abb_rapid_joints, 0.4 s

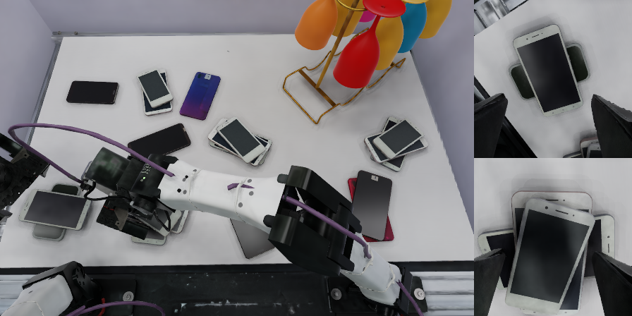R joints 69 133 109 -38 -2 -4, 186 194 40, 14 46 -88, 96 -28 0, 90. L joints 23 62 50 -53 -20 -35, 190 419 132, 25 45 -86, 88 -48 0, 89. Camera -5 -6 704, 42 -1 -91, -1 -100 1
T_ROB_R: MoveAbsJ [68.9,132.8,108.7,-37.5,-2.4,-3.8], vmax, fine, tool0;
T_ROB_R: g_MoveTo 89.9;
T_ROB_L: MoveAbsJ [22.6,61.7,49.9,-52.9,-19.6,-35.3], vmax, fine, tool0;
T_ROB_L: g_MoveTo 89.5;

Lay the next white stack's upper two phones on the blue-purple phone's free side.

T_ROB_R: MoveAbsJ [68.9,132.9,107.0,-37.1,-2.1,-3.4], vmax, fine, tool0;
T_ROB_L: g_MoveTo 90.2;
